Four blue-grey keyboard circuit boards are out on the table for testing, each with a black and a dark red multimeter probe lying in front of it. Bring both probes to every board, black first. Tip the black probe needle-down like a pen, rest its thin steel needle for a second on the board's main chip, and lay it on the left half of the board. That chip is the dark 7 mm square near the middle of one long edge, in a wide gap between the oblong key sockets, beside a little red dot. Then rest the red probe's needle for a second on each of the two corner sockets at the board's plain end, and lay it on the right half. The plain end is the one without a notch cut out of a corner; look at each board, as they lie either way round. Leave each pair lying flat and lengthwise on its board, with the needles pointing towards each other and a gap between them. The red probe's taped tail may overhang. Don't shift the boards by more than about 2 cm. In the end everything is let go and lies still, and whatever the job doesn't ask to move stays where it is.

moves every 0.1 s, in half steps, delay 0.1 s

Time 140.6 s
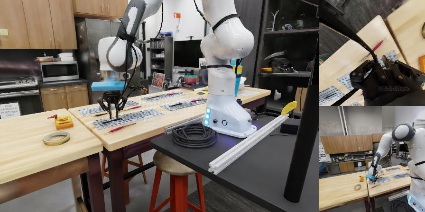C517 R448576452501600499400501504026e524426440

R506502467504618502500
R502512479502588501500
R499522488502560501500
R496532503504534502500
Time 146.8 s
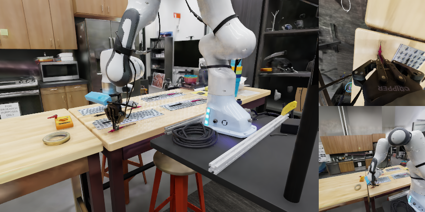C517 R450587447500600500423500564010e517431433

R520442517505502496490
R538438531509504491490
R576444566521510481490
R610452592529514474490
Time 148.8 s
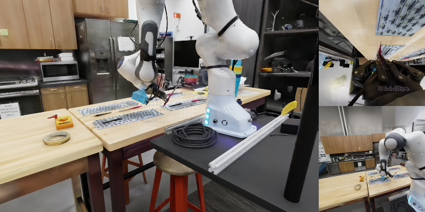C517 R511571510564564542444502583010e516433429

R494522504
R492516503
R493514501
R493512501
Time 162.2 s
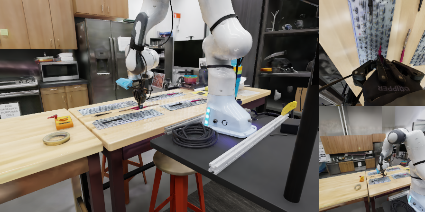C517 R473581505507599509447496585010e522427451

R519506463487492503490
R522516466489490499490
R523524469492490498490
R524530474493490496490
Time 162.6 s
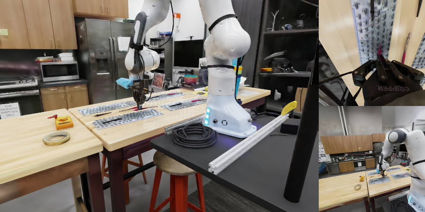C517 R472582502503600505447497585010e522427453

R524528479493492496490
R523522481494492495490
R523514482496492495490
R518506482495492497490
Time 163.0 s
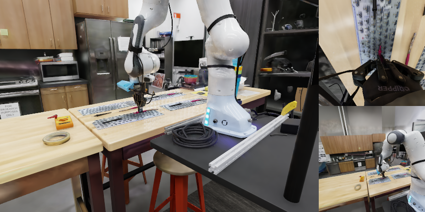C517 R473585502503600505447497585010e520429454

R516502481495492497490
R516502481493492496490
R518502482493490496490
R518502482493492496490
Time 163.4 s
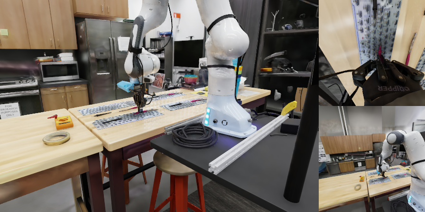C517 R473586502502600505446497584010e519429454

R515500483495496497490
R511498488
R505496489
R502494492
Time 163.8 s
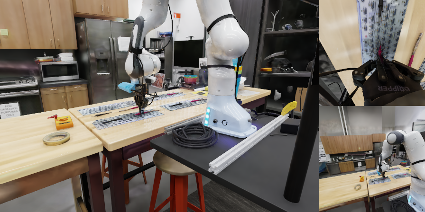C517 R475587500504600503444499583010e520429454

R501492494
R500494496
R499494497
hold
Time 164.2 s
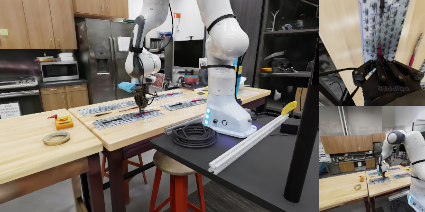C517 R475586499504600502444500583010e520428454

hold
hold
hold
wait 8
R500500500501500498516
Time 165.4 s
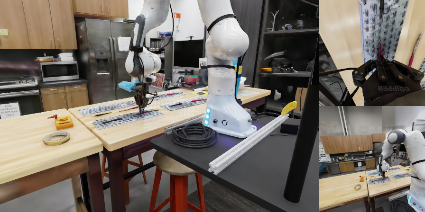C517 R475585499503600502444500583010e521428454

R500500500501500498516
R500500500501500498516
R500500500501500498508
hold
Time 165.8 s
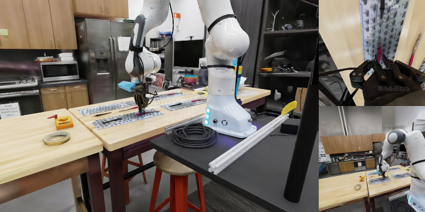C517 R475585499504600502444500583026e521428453

hold
hold
R499496502
R499490502
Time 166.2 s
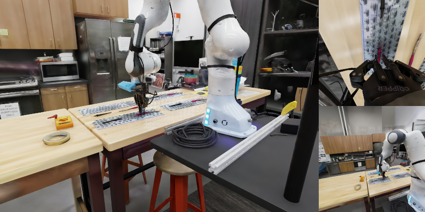C517 R475585499504600503444500583026e521428453

R497468501
R496448500
R469440495498498504500
R444438491495496504500
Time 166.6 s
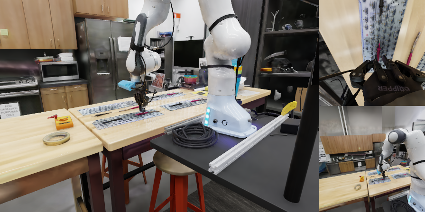C517 R475582500506600504443500582026e523427452

R396454487495492506500
R358470492495490506500
R327486495497486505500
R310502497496486503500
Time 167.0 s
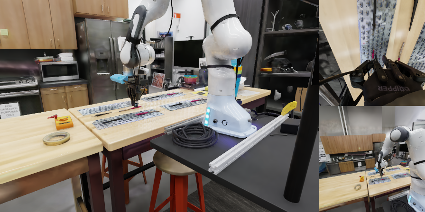C517 R463575499503600502440500580026e524426451

R306516502497484501500
R302524504497484501500
R314530508495484502500
R324532506495484502500
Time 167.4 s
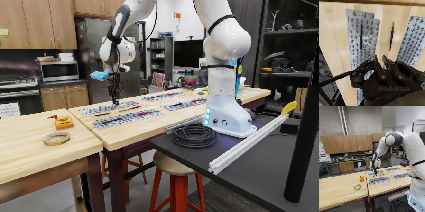C517 R437572497501600503435499576026e514433449

R367540506495488502500
R403548504495490502500
R441554501493492501500
R464556500492494503500
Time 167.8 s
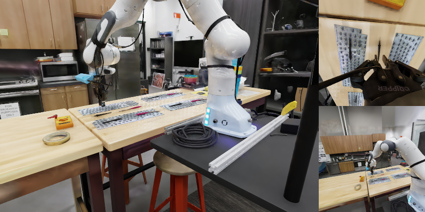C517 R420575498501600504432498573026e504442449

R477546497492496503500
R479534496491496504500
R479522494493496505500
R479514494493496505500
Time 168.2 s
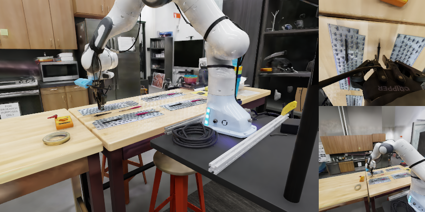C517 R419581499503600503432500573026e500447449

R479512494493496505500
R481512493493496505500
R481512493493496505500
R487512495495496504500
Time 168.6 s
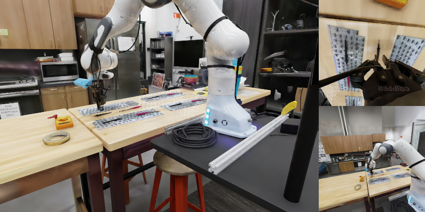C517 R417581498502600502431500573026e500447450

R489508499
R493506501
R496502500
hold
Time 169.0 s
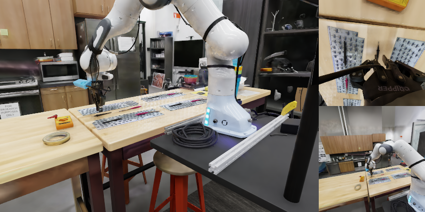C517 R416582498501600500430500572026e499448451

hold
hold
hold
hold
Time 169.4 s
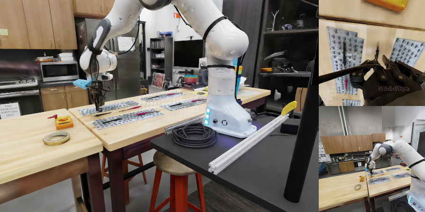C517 R416583498500600500430500572026e499449451

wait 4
R504500500
R505502498
R509508500
R512512499
R513518500
R514522498500502500500
R510524498
R506524496
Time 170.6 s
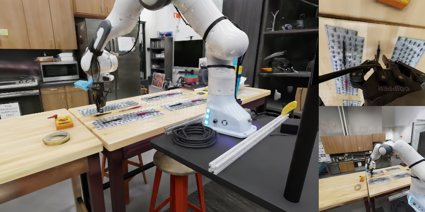C517 R417584498500600501431500572026e499449451

R504522497
R501518498
R500512500
R500508500
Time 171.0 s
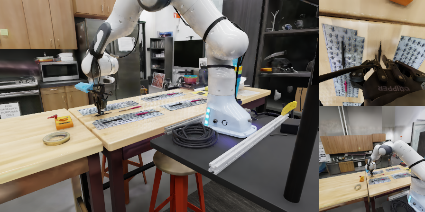C517 R418587498500600501431500573026e498450451

R500504500
hold
hold
hold
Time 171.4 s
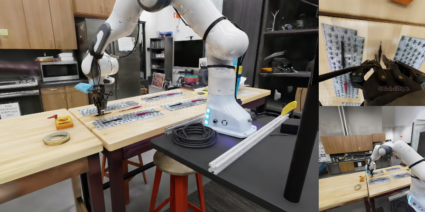C517 R418587498500600501431500572026e498450451

hold
hold
hold
hold
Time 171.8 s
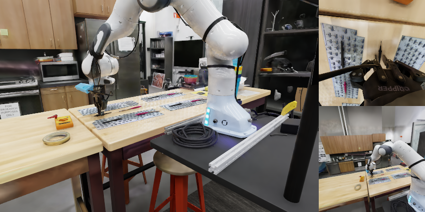C517 R418588498500600500431500572026e498450451

hold
R500500500500500500473
R501500498500500500473
R501498498500500500476
R501498498500500500486
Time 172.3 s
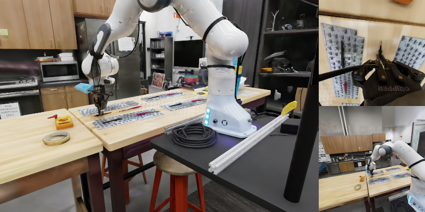C517 R418588498500600500431500572012e498450451

R501494498500500500489
R500488500500500500490
R502470501500500500490
R502452501
R500440518505494494490
R501434534512488486490
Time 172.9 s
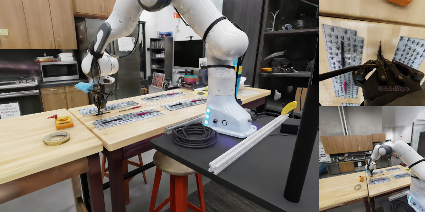C517 R417586498499600501431499572010e498450451

R501436568526474471490
R493442597540464462490
R486450623551458457490
R478460639560456457490
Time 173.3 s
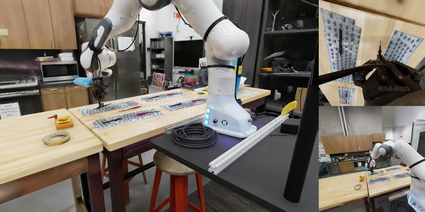C517 R417577507508599511422499563010e498449450

R474466648567454458490
R469468653570450460490
R466466654575450464490
R465460653577450468490
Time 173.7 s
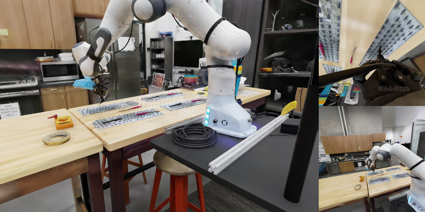C517 R416573528519589542410499543010e493458446

R460464639574452475490
R460470626568456481490
R464488587551468488490e473580477
R468502558538478492490e480568487
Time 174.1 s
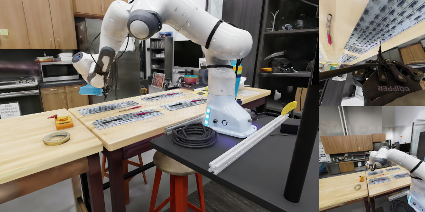C517 R414571547516569570402501522010e488469442

R471510530526488498490
R471510517518492500490
R472500510515494501490
R473492509513496502490
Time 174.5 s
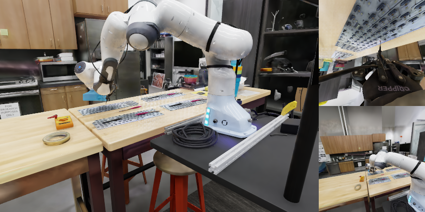C517 R413576552514563577401502516010e486476441

R475484510512496504490
R475480510512498504490
R478478509512498504490
R478478509510498503490
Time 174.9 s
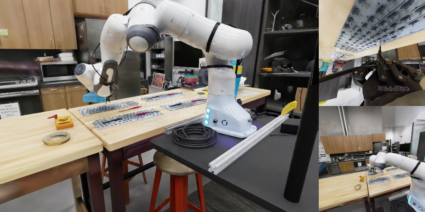C517 R412577552513562577401502515010e486478441

R480478508510498503490
R480478508510498503490
R483482507508498502490
R489490503506500501490
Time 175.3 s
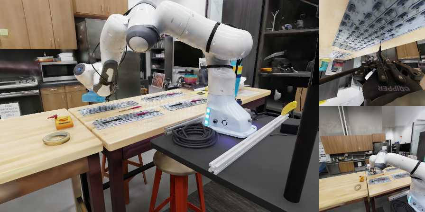C517 R411575552512561579401501514010e486478441

R495496502
hold
hold
R504498500
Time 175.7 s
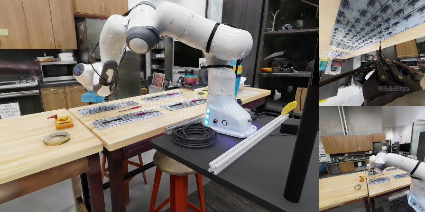C517 R409575553511559580401500514010e486479441

R503498499
R503498499
hold
hold
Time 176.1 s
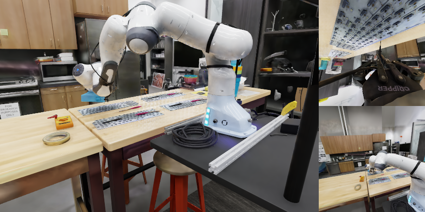C517 R410574553512558580401500515010e485479441

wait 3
R502502496
R500504496
R500508496
R500510496
R498512495
R498514495
R498516495
R497514496
R497514496
R497512496
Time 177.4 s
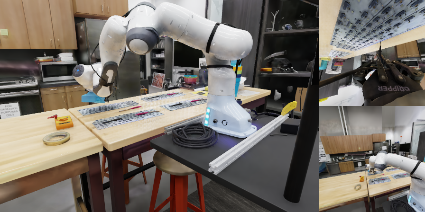C517 R410575553512558580401501515010e485480441

R497512496
R495510497
R495510497
R495508497
